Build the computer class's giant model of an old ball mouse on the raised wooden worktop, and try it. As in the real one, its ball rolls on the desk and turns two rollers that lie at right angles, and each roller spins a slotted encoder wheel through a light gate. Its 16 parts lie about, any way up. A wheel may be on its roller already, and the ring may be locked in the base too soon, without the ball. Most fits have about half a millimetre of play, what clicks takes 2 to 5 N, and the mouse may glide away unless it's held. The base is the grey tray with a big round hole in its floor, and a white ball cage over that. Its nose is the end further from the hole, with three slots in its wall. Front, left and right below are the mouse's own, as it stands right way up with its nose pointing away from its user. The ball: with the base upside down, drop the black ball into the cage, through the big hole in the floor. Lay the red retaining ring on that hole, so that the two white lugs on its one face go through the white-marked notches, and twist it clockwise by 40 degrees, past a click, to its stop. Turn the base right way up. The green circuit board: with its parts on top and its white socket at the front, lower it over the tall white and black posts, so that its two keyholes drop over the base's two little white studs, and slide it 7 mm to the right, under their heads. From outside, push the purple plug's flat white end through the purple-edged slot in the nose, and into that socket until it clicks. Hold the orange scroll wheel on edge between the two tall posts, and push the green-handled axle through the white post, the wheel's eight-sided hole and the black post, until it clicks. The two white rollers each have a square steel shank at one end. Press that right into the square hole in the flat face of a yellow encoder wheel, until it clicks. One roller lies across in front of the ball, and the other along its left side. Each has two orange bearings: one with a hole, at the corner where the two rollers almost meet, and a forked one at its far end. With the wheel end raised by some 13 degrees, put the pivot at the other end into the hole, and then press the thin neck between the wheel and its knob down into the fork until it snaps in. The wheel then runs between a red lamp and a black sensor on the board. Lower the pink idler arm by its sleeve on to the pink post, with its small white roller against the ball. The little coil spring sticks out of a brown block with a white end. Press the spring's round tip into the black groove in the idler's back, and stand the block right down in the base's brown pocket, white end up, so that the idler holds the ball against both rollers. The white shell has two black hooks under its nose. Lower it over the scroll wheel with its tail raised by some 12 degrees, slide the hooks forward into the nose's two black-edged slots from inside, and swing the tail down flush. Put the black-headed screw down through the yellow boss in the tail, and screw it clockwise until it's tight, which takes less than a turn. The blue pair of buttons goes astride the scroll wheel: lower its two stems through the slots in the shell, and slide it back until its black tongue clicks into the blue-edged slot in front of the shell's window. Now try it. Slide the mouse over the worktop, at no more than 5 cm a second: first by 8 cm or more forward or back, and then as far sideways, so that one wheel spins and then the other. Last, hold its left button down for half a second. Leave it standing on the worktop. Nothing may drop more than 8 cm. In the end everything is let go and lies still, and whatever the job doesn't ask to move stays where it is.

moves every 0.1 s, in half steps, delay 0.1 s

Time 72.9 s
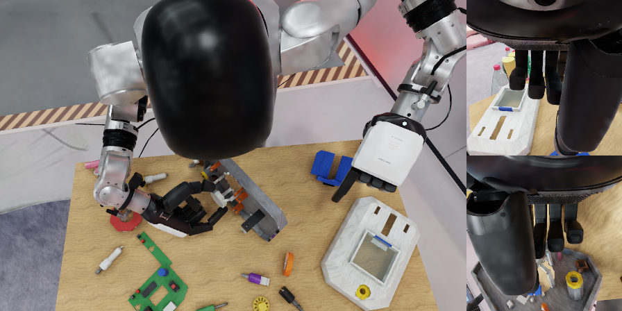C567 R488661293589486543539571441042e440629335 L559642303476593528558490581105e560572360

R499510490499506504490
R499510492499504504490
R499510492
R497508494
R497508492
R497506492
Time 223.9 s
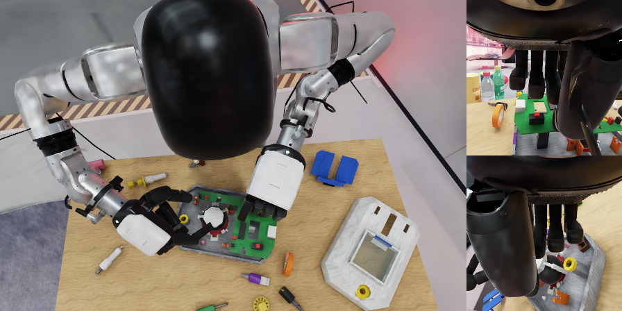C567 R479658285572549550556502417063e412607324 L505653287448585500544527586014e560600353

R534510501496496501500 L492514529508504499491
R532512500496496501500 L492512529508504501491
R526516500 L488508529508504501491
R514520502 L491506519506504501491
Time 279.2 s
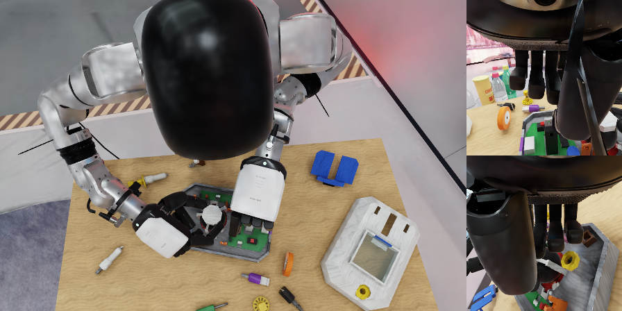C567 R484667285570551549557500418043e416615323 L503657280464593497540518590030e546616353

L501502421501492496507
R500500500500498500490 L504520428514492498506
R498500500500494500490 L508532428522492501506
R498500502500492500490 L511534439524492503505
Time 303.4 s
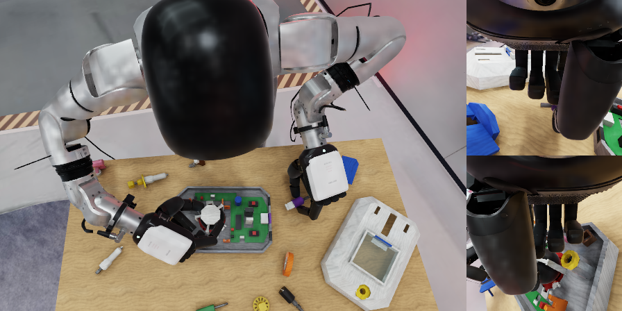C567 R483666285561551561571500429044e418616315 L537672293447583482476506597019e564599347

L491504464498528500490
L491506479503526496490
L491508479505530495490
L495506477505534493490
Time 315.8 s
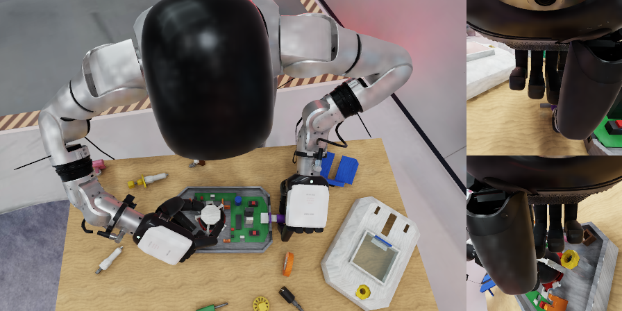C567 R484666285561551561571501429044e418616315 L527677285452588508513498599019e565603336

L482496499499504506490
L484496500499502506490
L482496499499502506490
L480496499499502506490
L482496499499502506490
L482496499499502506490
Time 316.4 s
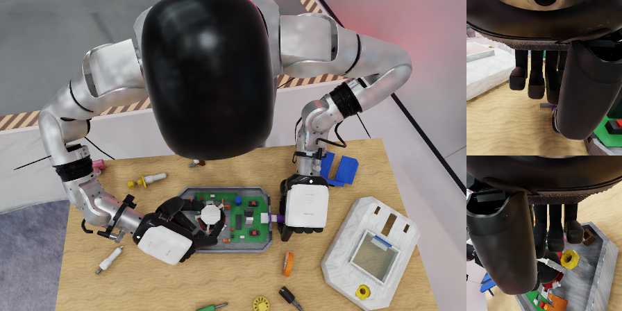C567 R484666285561551561571501429044e418616315 L527677285453588508514499599019e565603336

L484496498499504506490
L482496499499504506490
L482496499499502506490
L480496499499502508490
L482496499499504506490
L486496498
L488496500499502504490
L490496499
R500500500 L494496499
L496496499500500502490
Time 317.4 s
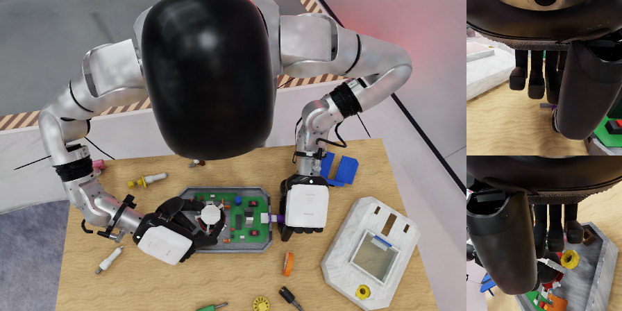C567 R483666285560551561571501429044e418616315 L527677285453588508514499599019e565603336

L500496500
hold
hold
hold
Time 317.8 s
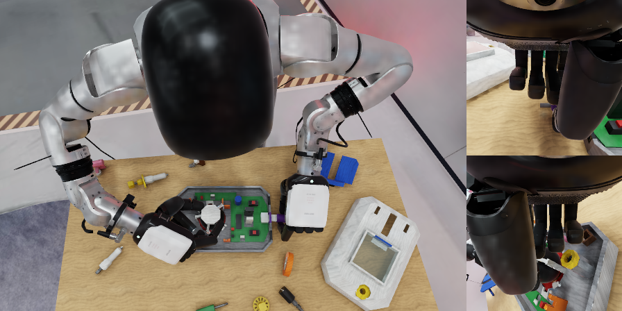C567 R483666285561551561571501429044e418616315 L528677285452587508514498599019e565602336

hold
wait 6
L500500500500496500490
L502500500500492500490
L502500500500494500490
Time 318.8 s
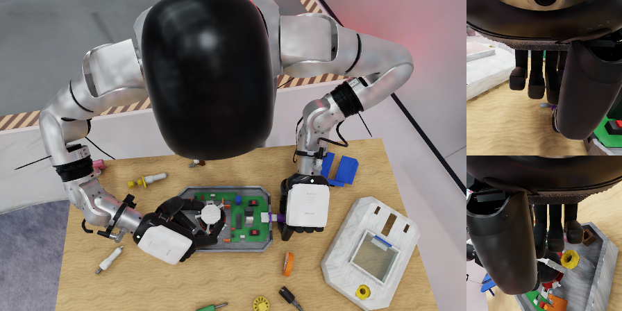C567 R484666285561551561571500429044e418616315 L528677286452587508513498599019e565602336

hold
L500500500
L496500501
L496502501
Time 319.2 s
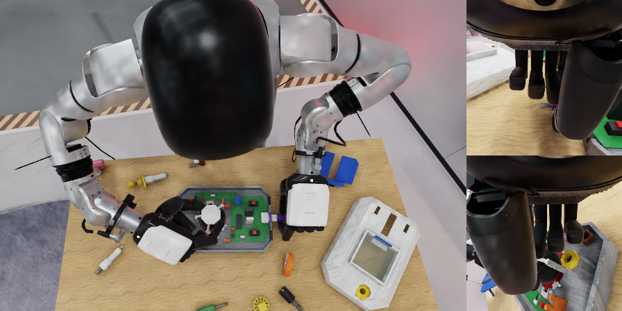C567 R484666285561551561571500429044e418616315 L528677286452587507511499599019e565603336

R500500500 L494504501
L494504499498500502490
L494504497494500501490
L494502497494502501490
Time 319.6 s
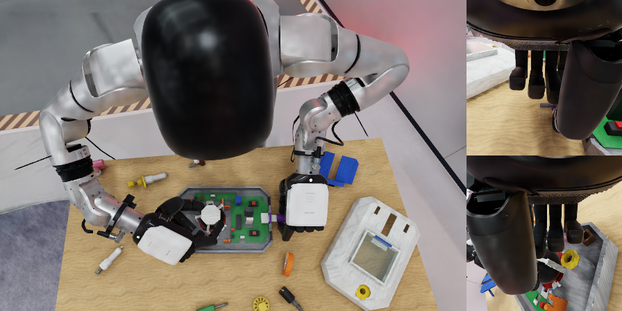C567 R483666285561551561571501429044e418616315 L527677285452587505510499600019e564604337

L498500498494502499490
L514500502499500494490
L514500502503500494490
L514500504509500495490
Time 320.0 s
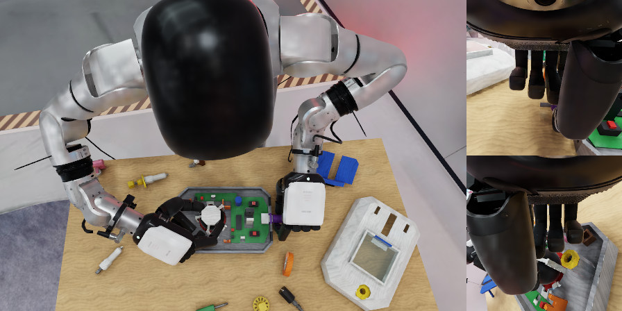C567 R484666285561551561570500429044e418616315 L525676285449586504511502599019e564604337

L511502506511498495490
L513504506509498495490
L513508506507498495490
L512510504503498496490
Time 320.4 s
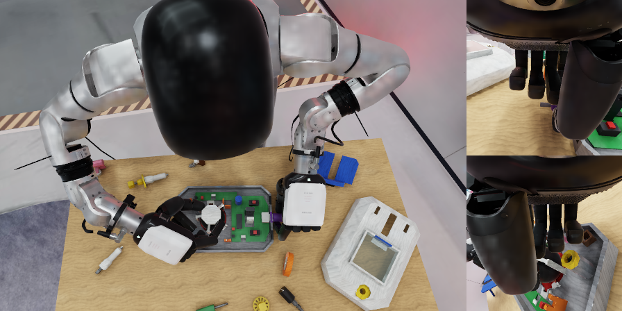C567 R484666285561550561571500429044e418616315 L525676286450586507511498599019e565603336

L512512502499498496490
L512510500497498495490
L512508500495498495490
L512504502499500494490
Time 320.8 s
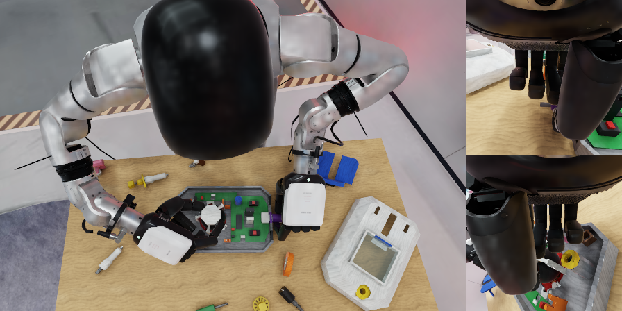C567 R484666285561551561571500429044e418616315 L525676285449586506511500599019e564604337

L510504501
L512504502503500494490
L512504502
L510504501
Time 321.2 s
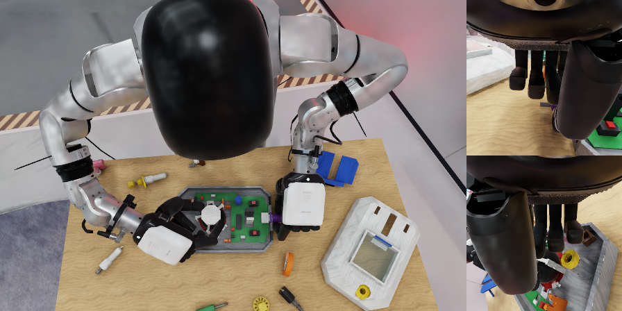C567 R484666285561551561571500429044e418616315 L525676285449586505511500599019e564604337

L510506501
L510506501
L510504501
L510504501
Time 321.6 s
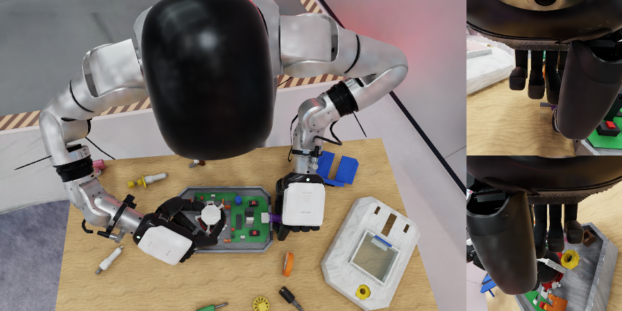C567 R484666285561551561571500429044e418616315 L525676285450586506511500599019e564604337

L510504501
L510504501
L508504501
L508504501
L508502501
L508502501
L506502501
L506502501
L504502501
L504502501
L504502501
L504500501
L504500501
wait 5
L500500500500500500514
hold
L500500500500500500508
hold
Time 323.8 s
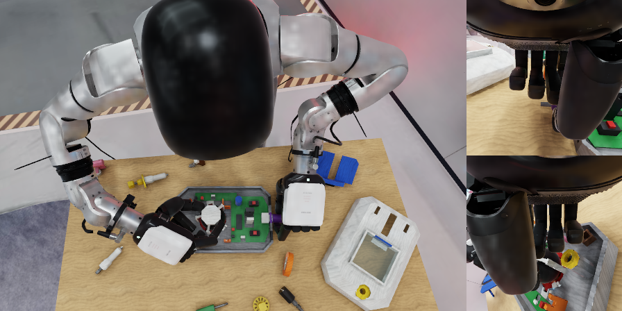C567 R484666285561550561571500429044e418616315 L526677286451587506511499599020e564604337

L492498499499502504510
L486498498499502506510
L490498499497502504515
L494498497498500502513
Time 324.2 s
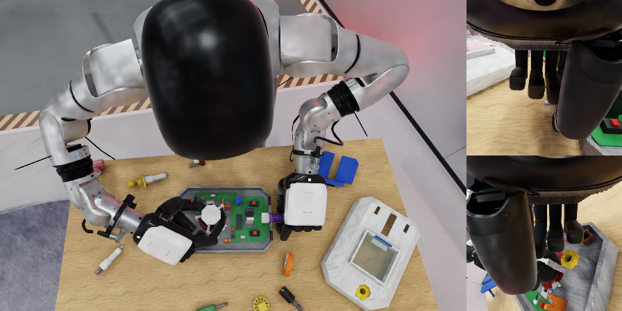C567 R484666285561550561571500429044e418616315 L526677286451587507511499599025e564604337

L494496497498500502509
L496498497498500502506
L508498499498494502505
L520500499498486500505
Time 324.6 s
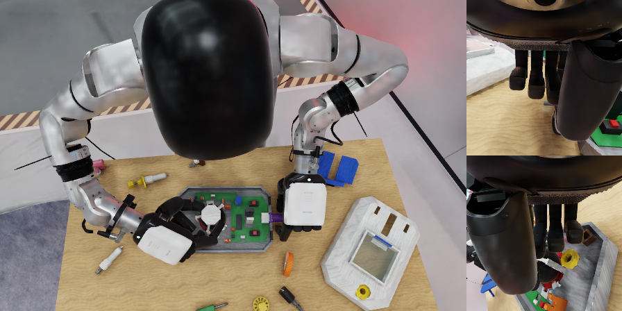C567 R484666285561550561571500429044e418616315 L526677286450587506511500599031e564604337

L533502498500480500505
L536502499500478498505
L527502498500484498485
L514502498500492500485
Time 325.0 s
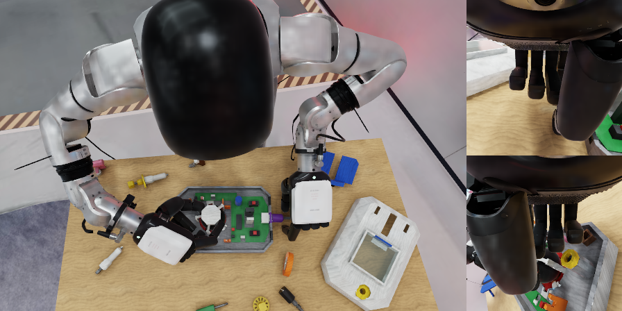C567 R484666285561550561571500429044e418616315 L530677286450587500501500600031e564604339

L506500499500498500492
hold
L504502501
L504502501
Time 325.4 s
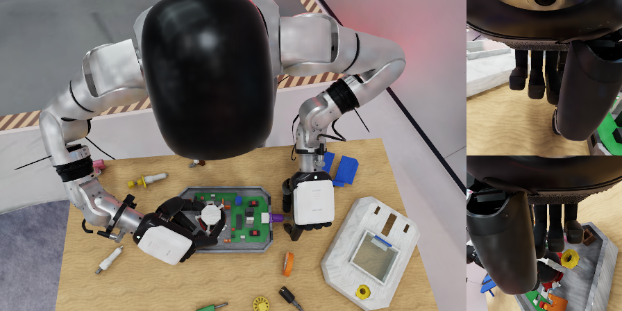C567 R484666285561550561571500429044e418616315 L531677286450586499499500600023e564604339

L504502501502498498480
L502500500502498500480
hold
hold
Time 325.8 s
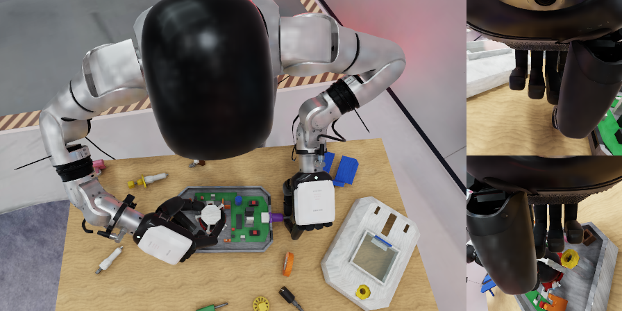C567 R484666285561550561571500429044e418616315 L531677286450587499498500600006e564604339

hold
L488498500
R500502502 L476496501500502502499
R500500502 L471496502499502504499
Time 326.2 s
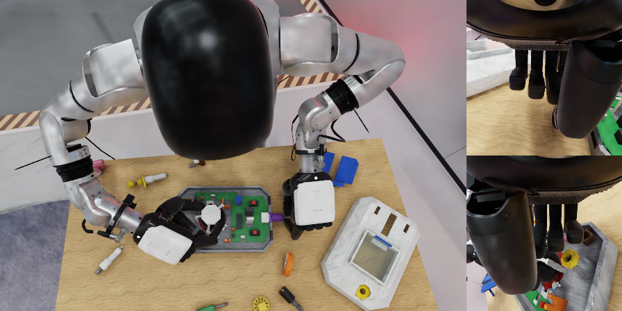C567 R484666285561551561571500429044e418616315 L531677285450587499497499600006e564604339

R504498503 L469494502499504508499
R506498503 L465492501498504512499
R508496501500500498490 L462490501498506514499
R510496501499500496490 L456488500498506516499
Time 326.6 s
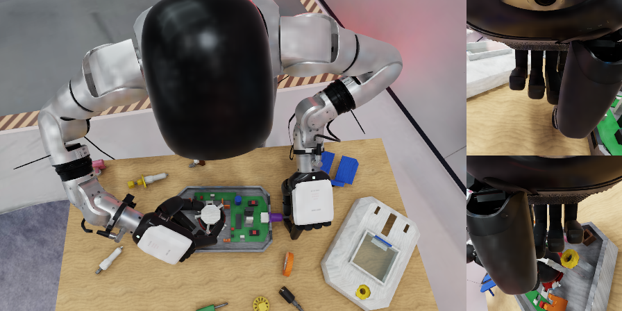C567 R483666285561551561571501429044e418616315 L531677286452588499497499600006e563605339

R512494502 L450486499498506518499
R512494502 L450490497498506518499
R512494502 L449492493498506518499
R510494499 L450496497498506518499
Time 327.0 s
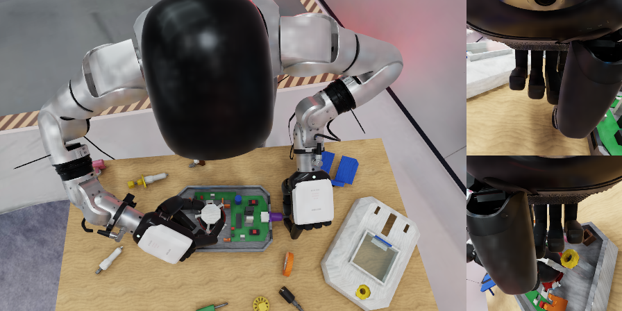C567 R484666285560551561571501429044e418616316 L531677286452588499497499600006e563605339

R510494501 L449496501498506518500
R510494503 L451494507500506516500
R510494501 L452492509500506516500
R510494501 L453488506500506516500
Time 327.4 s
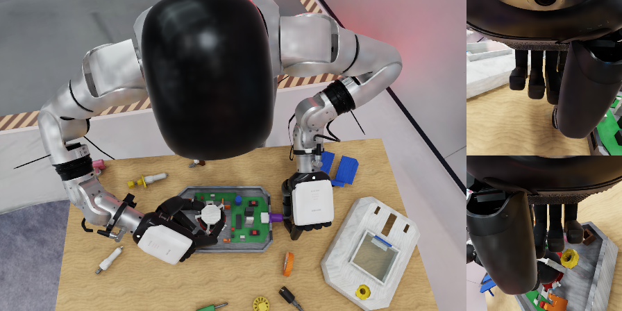C567 R484666285561551561571501429044e418616316 L531677285452588498497500600006e563605339

R510496501 L452484499499508518500
R506498499 L458488498500506514500
R504498499 L462490499498506514500
R502500498500502498490 L468494498498504512500
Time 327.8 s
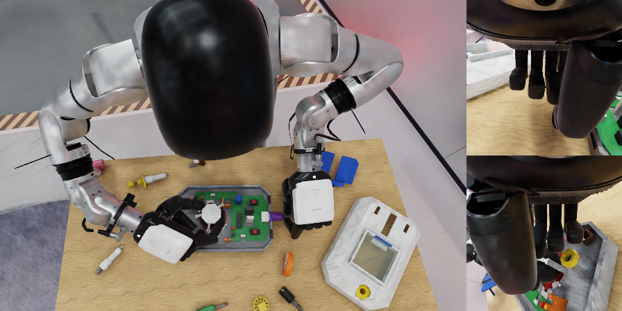C567 R484666285561551561571500430044e418616316 L531677286452588499497499600006e563605339

R502500498 L470494498499506510500
R500502498 L476498499499504508500
R498502498502502502490 L480500497499504506500
R498504498 L484500498497504506500
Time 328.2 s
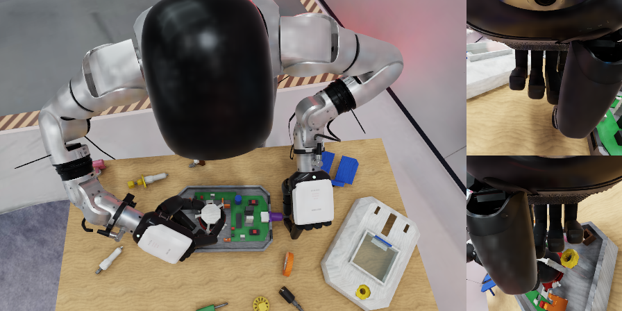C567 R484666285561551561571500429044e418616316 L531677286452588500497499600006e563605339

R498502498 L484500500497502506500
L484498498497502506500
L484498500
L484498500499502506500
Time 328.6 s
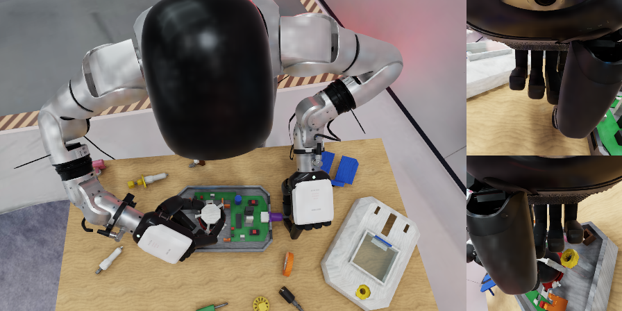C567 R483666285561551561571501429044e418616316 L531677286451587499497500600006e563605339

L484498500499502506500
L484498500499502506500
L484498500
L484498500
L486498500
L486498500
L488498500
L488498500
L488498500
L490498501
L488498500
L488498500
L488498500
L488498500
L488498500
L488498500
L492498501
L496500499500502502500
R498502500 L500500500500500500500
L504500501
R496502499 L506500501
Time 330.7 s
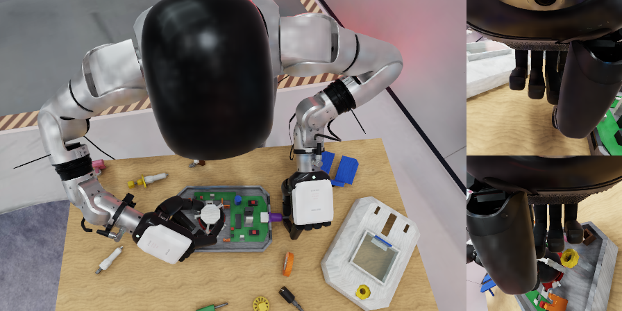C567 R483666285561551561571501429044e418616316 L530677286451587499498500600006e563605339

R496502499500502502490 L510500499500498498500
L510502499
L510502499
L510502499
